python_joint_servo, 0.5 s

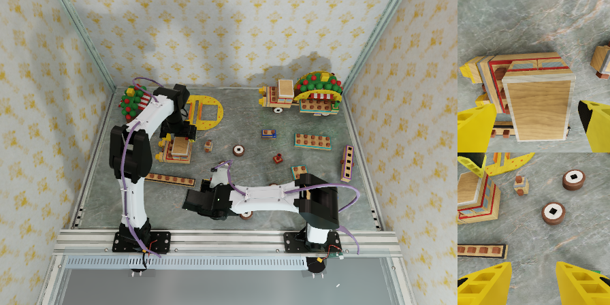R joints 80 103 71 -41 45 83, 180 46 117, 73 8 -67, -9 -97 -22, 43. L joints -13 121 104 -74 1 -12, 385 192 93, -2 0 -100, -7 -100 1, 82. Camera -165 3 954, 49 -1 -87, 0 -100 1
right.servo_j([1.388, 1.796, 1.248, -0.720, 0.792, 1.457])
right.gripper.move(0.043)
left.servo_j([-0.220, 2.110, 1.810, -1.291, 0.015, -0.208])
left.gripper.move(0.082)

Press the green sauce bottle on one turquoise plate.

right.servo_j([1.192, 1.714, 1.350, -1.014, 0.329, 1.341])
right.gripper.move(0.042)
left.servo_j([-0.220, 2.092, 1.821, -1.302, 0.015, -0.208])
